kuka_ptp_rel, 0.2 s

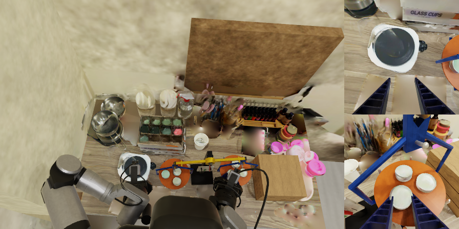R joints 2 -34 36 -135 33 79 -23, 367 -260 153, 81 -30 -51, -35 -94 0, 32. L joints -76 54 -100 -140 25 91 -35, 311 154 132, 57 8 -82, 14 -99 0, 46. Camera 31 14 1301, 48 1 -88, 7 -100 2

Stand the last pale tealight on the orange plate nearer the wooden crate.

R: PTP_REL {A1 -0.12, A2 0.07, A3 -0.11, A4 0.90, A5 0.12, A6 -0.72, A7 0.31}
R: GRIP(21.2)
L: GRIP(45.9)
